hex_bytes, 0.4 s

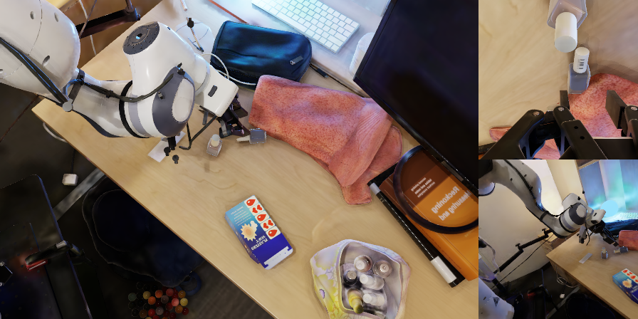R 7 843 486, 47 88 6, -10 -1 100, 44. Camera 923, 0 90 43, 100 0 0

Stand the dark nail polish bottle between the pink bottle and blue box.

803807802800800800809
